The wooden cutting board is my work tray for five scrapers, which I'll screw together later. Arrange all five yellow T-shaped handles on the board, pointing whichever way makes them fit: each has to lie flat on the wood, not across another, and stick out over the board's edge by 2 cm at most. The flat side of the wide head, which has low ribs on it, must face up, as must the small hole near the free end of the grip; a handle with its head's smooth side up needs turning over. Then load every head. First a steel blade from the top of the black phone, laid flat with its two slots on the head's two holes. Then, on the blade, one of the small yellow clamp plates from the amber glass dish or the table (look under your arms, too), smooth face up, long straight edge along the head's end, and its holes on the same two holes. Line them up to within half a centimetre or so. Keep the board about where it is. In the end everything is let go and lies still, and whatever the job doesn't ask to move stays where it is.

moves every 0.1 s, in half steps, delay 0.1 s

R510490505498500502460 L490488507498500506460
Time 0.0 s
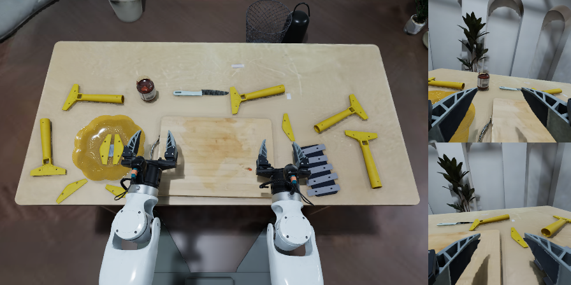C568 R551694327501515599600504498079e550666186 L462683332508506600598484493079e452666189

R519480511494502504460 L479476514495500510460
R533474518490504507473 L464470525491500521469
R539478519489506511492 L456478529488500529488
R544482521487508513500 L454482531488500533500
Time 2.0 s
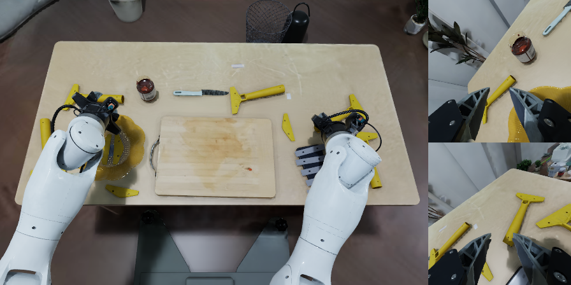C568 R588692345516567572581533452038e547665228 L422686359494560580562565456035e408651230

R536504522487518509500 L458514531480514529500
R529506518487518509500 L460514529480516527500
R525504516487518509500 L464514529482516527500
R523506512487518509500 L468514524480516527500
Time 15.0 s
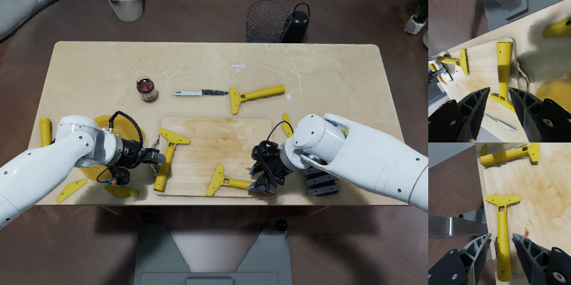C568 R529695297452587488518524596037e602596255 L466693313553584514416550519034e389617240

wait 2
R516490505504496498500 L482494501
R533482508506492498500 L464488503500498502500
R545482513510486495500 L446490508500494504500
R551488516512480493500 L444492508500492504500
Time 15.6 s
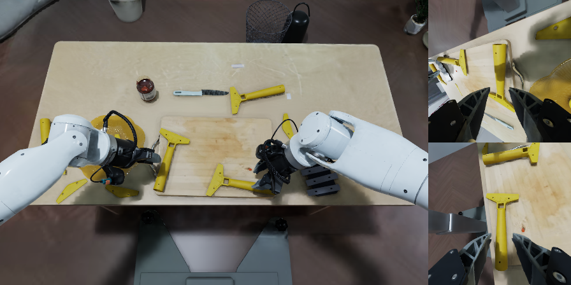C568 R533692298454588488513520597037e604594254 L462692313553584514415550518034e388616238

R555490518514478493500 L440498508498492504500
R557494518516476493500 L442500506498492504500
R557496516514476493500 L440500508500492504500
R555496516512476493500 L442500506500492502500
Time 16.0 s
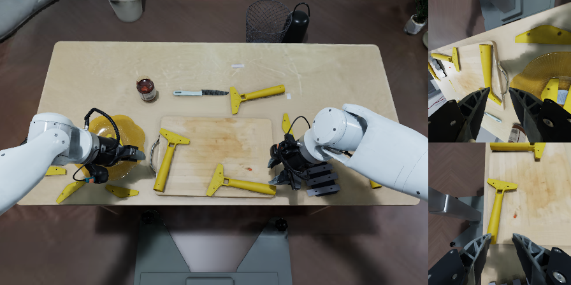C568 R544691302460591489497510599037e605591252 L451691314550585516413548513034e386613235

R555498516511476491500 L440502506498492504500
R555498516511476491500e509502487 L440502504498492504500
R557498516512476493500e511504487 L442500506500492504500e493480490
R553500516512476493500 L440502506500492504500
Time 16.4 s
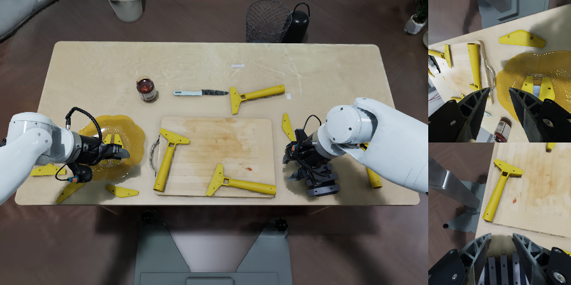C568 R556690305468594491478502598037e606590251 L439691315548586518412547509034e385610232

R555500516509474491500 L440502506500492504500
R555500516509474491500 L440504506500492504500
R557502516509476491500 L440506504498492504500
R555502514508476493500 L440506502498492504500
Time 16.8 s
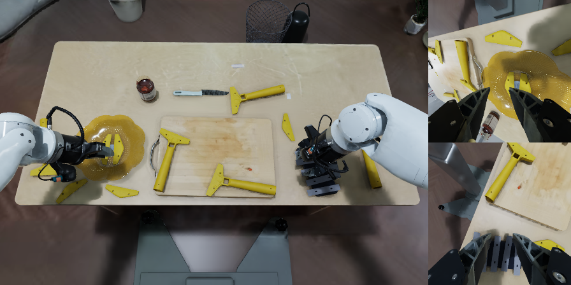C568 R567690308475597492460497591037e607589249 L428692316545587520411545504034e384607230

R557502514507474491500 L442506502500492504500
R557502516507474491500 L442506502498492502500
R555502516507474491500e506508494 L440506502498492502500
R555504516507474491500e506510494 L440506504500492504500
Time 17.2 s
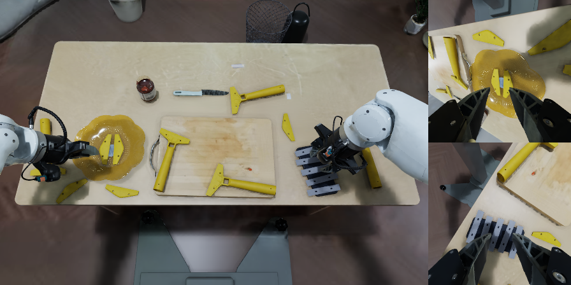C568 R578691312483598494442495581037e607589249 L417692317542588522410543500034e383606229

R553506512505474492500 L442508502500492504500
R553506514505476492500 L442508502498492504500
R553506514505474492500 L440508502498492504500
R553508512503474492500 L442508504500492502500
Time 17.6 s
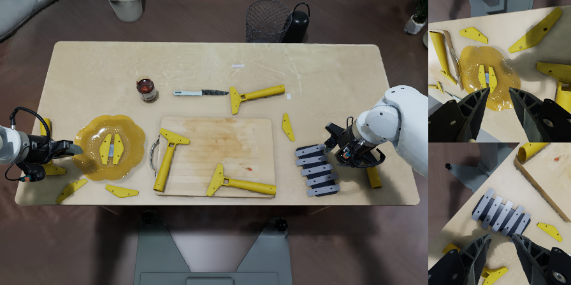C568 R590691315490599496427496568037e608590249 L405693318539589524409541495034e383606228

R553510512501474492500 L444508504500492502500
R555510512503474492500 L444510504500492504500
R555510512503474490500 L446510504500492502500
R553512510501474490500 L446508504500492502500
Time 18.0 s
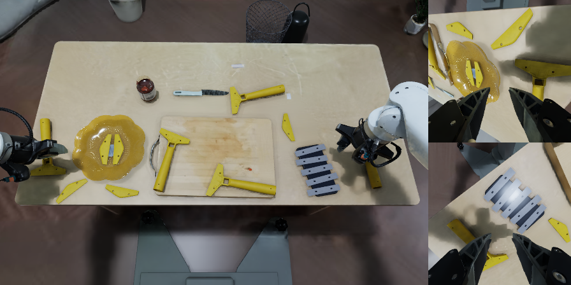C568 R601692319498600498414499551037e607592250 L394694318536589526409540490034e383606229

R551514510499474490500 L446510504500492504500
R547512511499474492500 L452510505500492502500
R539510511499474492500 L458508505500492502500
R535510508499474492500 L462508505500492502500
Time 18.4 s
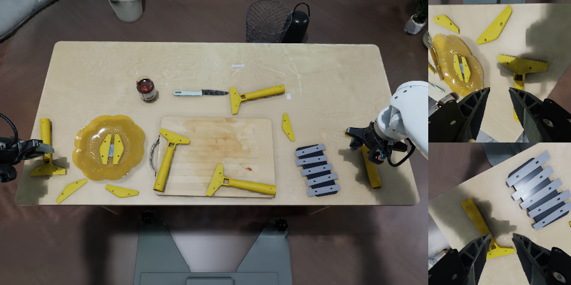C568 R611694321506600499406506533037e606594251 L384696319533590528409538485034e384607230

R516508503500484496500 L480506503
R514508501500484494500 L484506503500496502500e501492510
R518508505497478492500 L482506503500496502500e501492510
R510508501498486496500e489490513 L482502501
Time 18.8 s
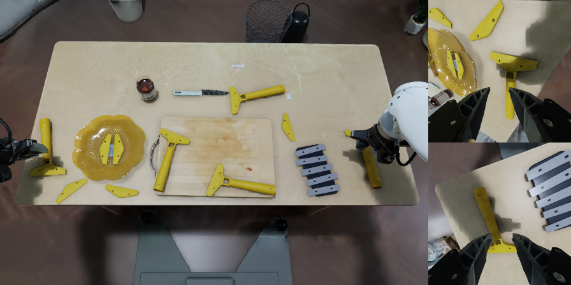C568 R617696323512599500402512518037e606595252 L379697319531590530409538482034e384607232

R508506501498486496500e487484515 L486502503500496502500
R518504501497480492500 L486506503500494502500
R514504501497484492500 L488506503
R510506499498484494500 L490506501500496502500
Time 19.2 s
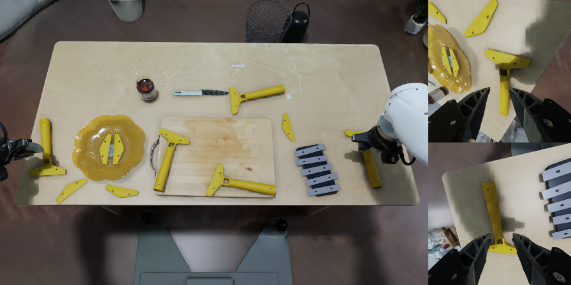C568 R619697324516599501401516506037e603594254 L376697320529590531409537479034e384607232

R510510499497480492500e485484515 L488506501500494502500
R506508498498488496500e483480517 L492506501
R508504497498492496500 L492506501
R510506499500494496500 L492506503
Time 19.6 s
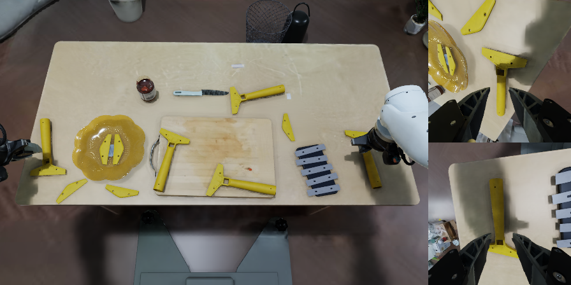C568 R620698324519598502402519495037e601592256 L374698320528591532410536476034e384607232

R504506498 L496506502
R500504496e492494507 L498504500
R500504496e492494507
hold
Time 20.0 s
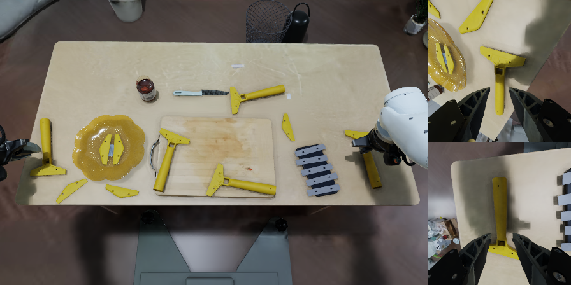C568 R621699324521598502402521493037e601591257 L374699320528591532410536476034e384608233

hold
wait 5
R502518500 L505516510
R504536502498498500500 L511532519
R506542498 L513536517
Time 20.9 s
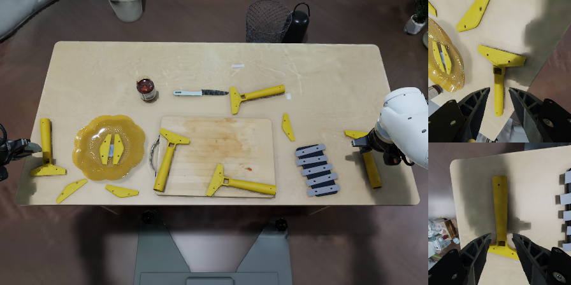C568 R621701324520598502402521493037e600592258 L374701321527591532410536476034e385609234

R508536497 L511530511
R506528498e483510515 L506524506
R504522498e481506515 L506520506
R508514497 L504514504
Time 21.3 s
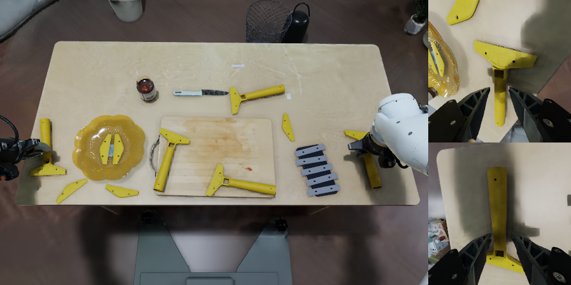C568 R622707325520598502402520493037e597596261 L376707324527591532410536476034e387612238

R508514497 L502510504
R502510496500500500492 L500506502502500500492
R502506496500500500492 L500502500502500500492
R502502498500500500484 L502500498500500500484
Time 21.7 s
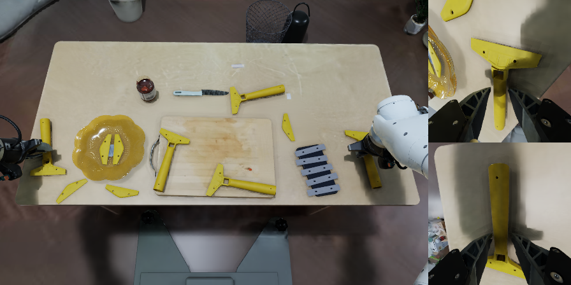C568 R623709325520598502402521492032e595597262 L376708324527591532410536476029e388614239

R502502500500500500484 L500500500500500500484
R502502498500500500484 L498498500500500500485
R502502498500500498486 L500498500500500500492
R500502498500500498492 L500500500500500500492
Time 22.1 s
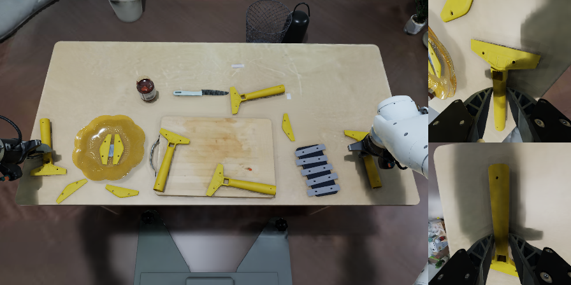C568 R623709325521598502402521493023e595597262 L376708324528591532410536477023e388613239

R498502498500500500492 L500500500500498500492
R498490498500500500492 L498486500
R498478498 L500474500
R502446502 L498446504
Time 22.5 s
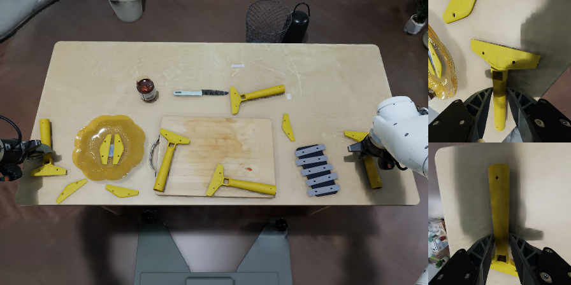C568 R622708324521598502402521492023e596596261 L376707324527591532410536476023e387613238

R502424504e501438492 L500424504
R503444508e496454498 L498446506
R502478506 L500478506
L502498502
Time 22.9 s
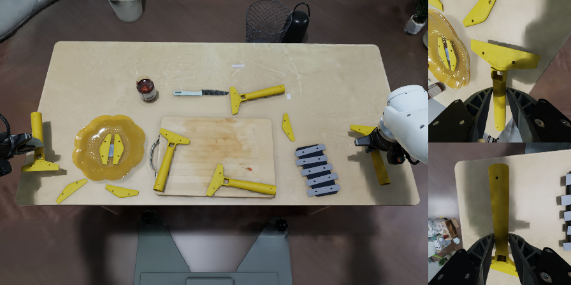C568 R623698324521598502402521493023e597588260 L376697324527591532410536476023e385608235

hold
hold
R484488499500504500490
R468476498500508502490
R452474501502516504490
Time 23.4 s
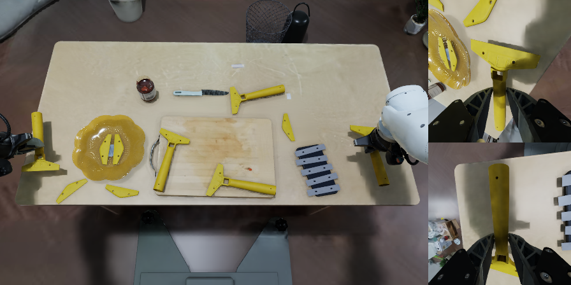C568 R622698324521598501402521494023e597587260 L376697324527591532410536476023e385608235

R446478502502522504490
R442484498502524504490e477472512
R442486500502524502490e471470514
R450486496500524500490
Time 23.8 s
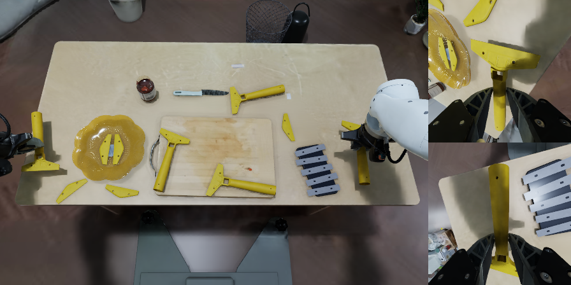C568 R609694323517598499402517512023e594582260 L376697324527591533410536476023e385608235

R448488496500524502490
R446490498502524502490
R446490498502524502490
R444492498500524502490
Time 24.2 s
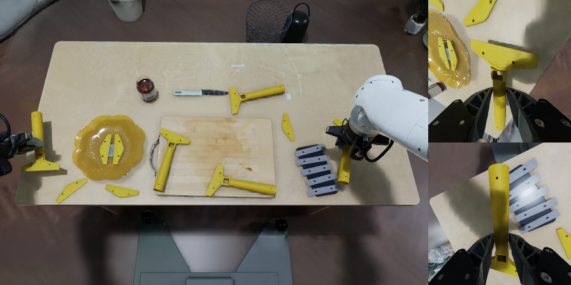C568 R598692322515599497406516531023e590578262 L376697324527591533410536476023e385608235

R442490500500524500490
R442492500502524500490
R442492498502524502490
R442494496500524502490
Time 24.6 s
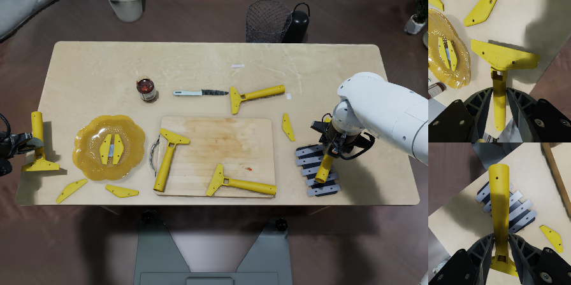C568 R589691322514599495413515546023e586576264 L376697324527591533410536476023e385608235

R442492498500524502490
R440494498500524502490
R440496498500526502490
R440498498500526502490
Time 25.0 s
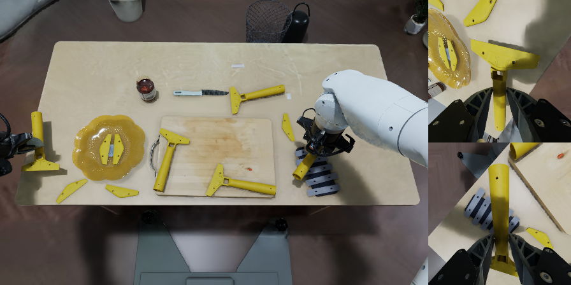C568 R576690321511599493425513564023e582575266 L376697324527591533410536476023e385608235

R441498494498524500490e489510509
R439498494498524500490e489512509
R436500497498524502490
R440500496498524502490
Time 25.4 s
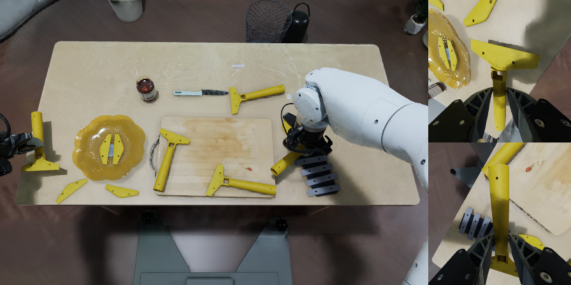C568 R564689320509599490439514578023e579577268 L376697324527591533410536476023e385608235

R442500496498526502490
R442502496498526500490
R440502496498524500490
R440502496498524500490
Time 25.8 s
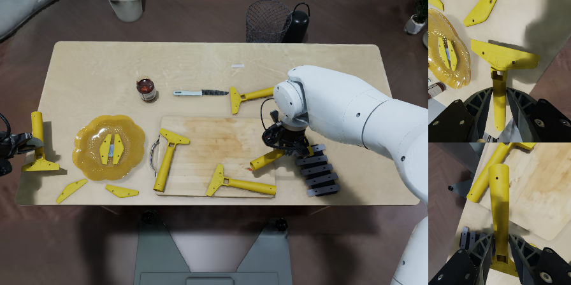C568 R552690319507599487455514588023e574578271 L376697324527591533410536476023e385608235

R442502496498526500490
R442504496498524500490
R444504496498524500490e485522509
R450504496498526500490e489524509
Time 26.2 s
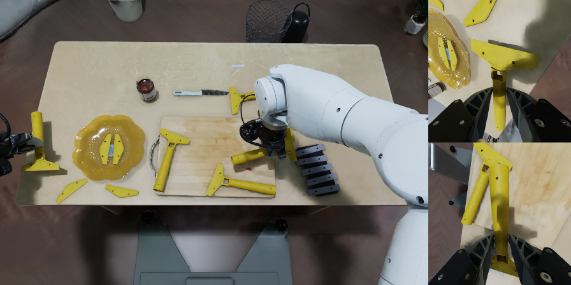C568 R541690318505599485473515595023e569581273 L376697324527591533410536476023e385608235

R454506495496526502490
R472504498498514502490
R478504498498514500490
R476504498498520500490
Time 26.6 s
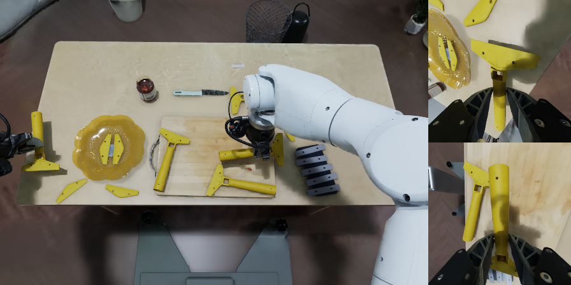C568 R534691318502599483487517598023e567584274 L376697324527591533410536476023e385608235

R480504499498514500490
R484504499498516500490
R482504499498518500490
R484504499498514500490
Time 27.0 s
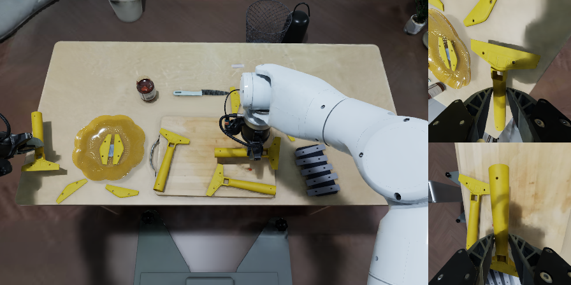C568 R531692317501598482500518598023e566586275 L376697324527591533410536476023e385608235

R484504499498516500490
R484504499498520500490
R488504501498512500490
R490506501498506500490
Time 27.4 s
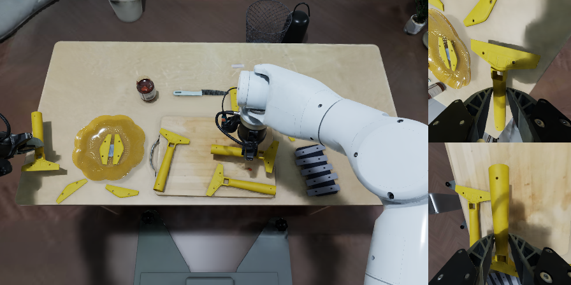C568 R528693317499598481512519597023e565588275 L376697324527591533410536476023e385608235

R492508499498506500490
R494504498
R496500500
R494500500
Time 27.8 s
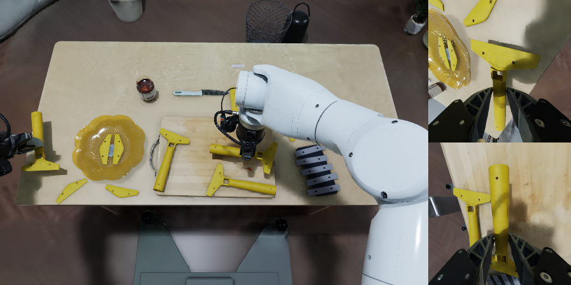C568 R528694317499598480515520597023e564589276 L376697324527591533410536476023e385608235

R496500500
R496500500
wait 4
R500516498
R498534498
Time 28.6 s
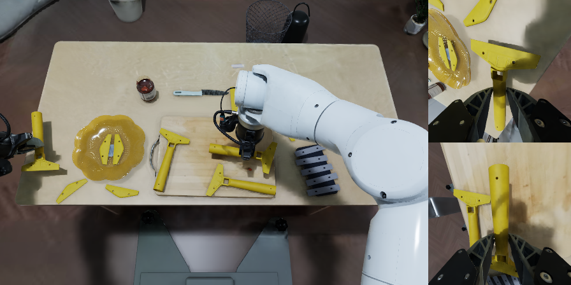C568 R527694317498598480515520597023e564590276 L376697324527591533410536476023e385608235

R500540498
R502534500
R504524502
R504520500
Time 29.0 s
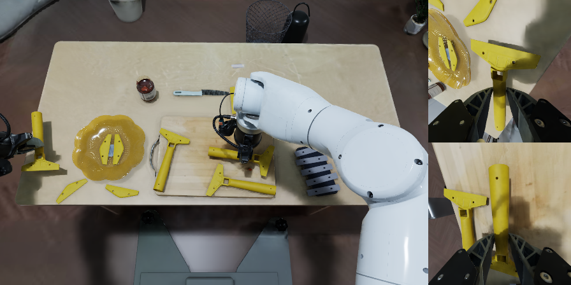C568 R526701317498598480515521597023e562594276 L376697324527591533410536476023e385608235

R504516500
R504514500
R502508502500500498515
R504504502500500498515
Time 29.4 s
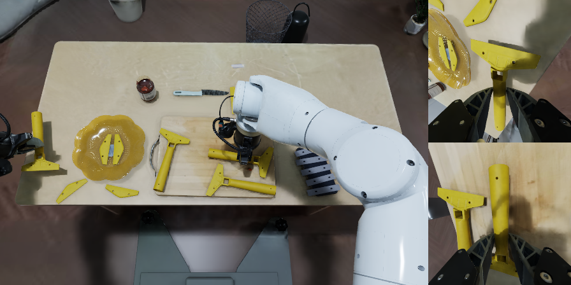C568 R526703317498598480515521597023e562596277 L376697324527591533410536476023e385608235

R504502500500500500510
R506502498
R504502500
hold
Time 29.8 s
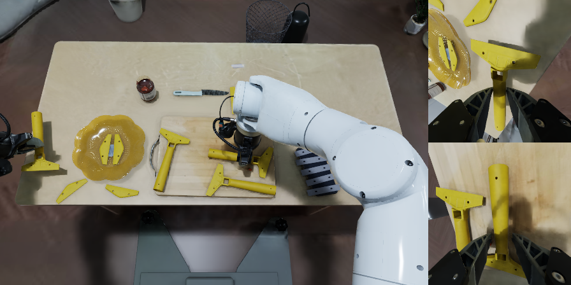C568 R527704317498598480516520597036e562596277 L376697324527591533410536476023e385608235

hold
R502486502
R502470504
R503446510
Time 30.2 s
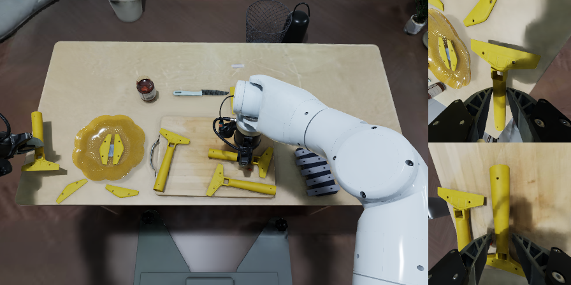C568 R527702317498598479515521597036e562595276 L376697324527591533410536476023e385608235

R503430510
R501452508
R498480506
hold
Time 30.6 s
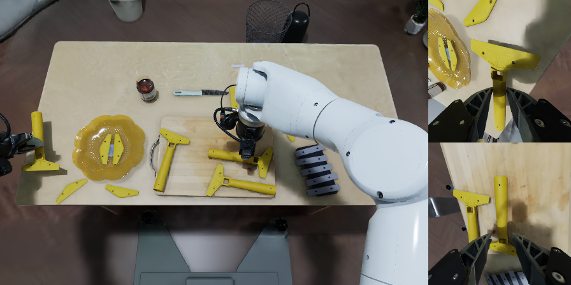C568 R527693318498598480515520597036e563589276 L376697324527591533410536476023e385608235

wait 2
R501486516504500500506
R504476534508498499506
R508478552516494499500
R508488560522492498500
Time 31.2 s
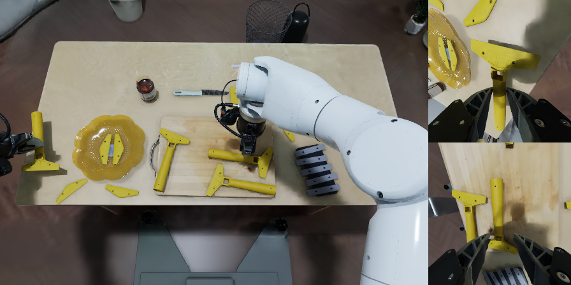C568 R528690323499599483514517598041e563588276 L376697324527591533410536476023e385608235

R508494562524490498500
R508496562524490498500
R508500562524492498492
R508504560524492496492
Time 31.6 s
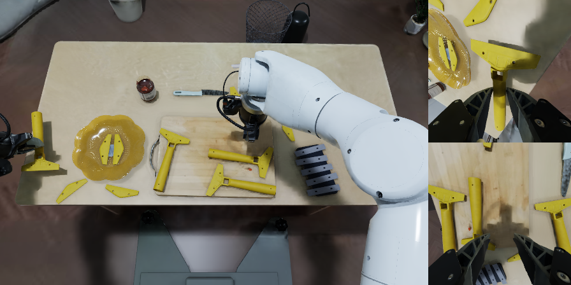C568 R530689335501600500508500600040e563588276 L376697324527591533410536476023e385608235

R508508558522492496494
R508510556522490496500
R510512557522492496500e502526502
R510516555522492496500e500530502
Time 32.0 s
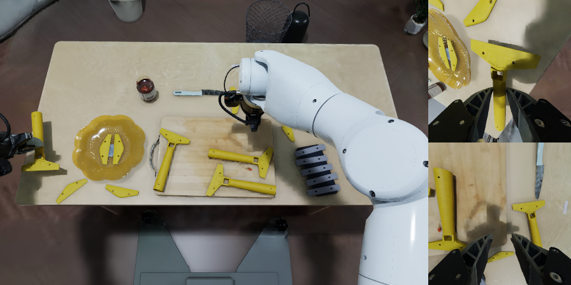C568 R532690347503598517501483599033e562590276 L376697324527591533410536476023e385608235

R506518554522492496500
R508518554522492494500
R507518546522492494500
R509518539522492494500
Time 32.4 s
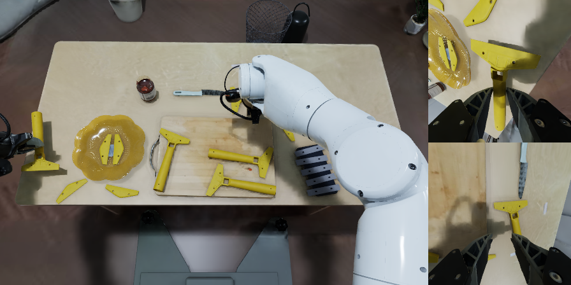C568 R533693358505595531495469595033e561594277 L376697324527591533410536476023e385608235

R505514520512494497500
R505514514512494495500
R506512522518494495500
R505514510512496495500
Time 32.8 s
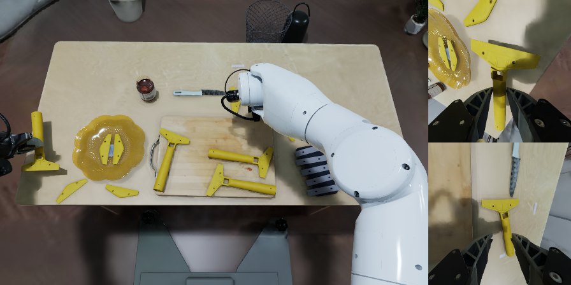C568 R534695365506589545489456589033e561597277 L376697324527591533410536476023e385608235

R505514508512496495500
R505510512516494495500
R504514506512496495500
R504514506512496495500
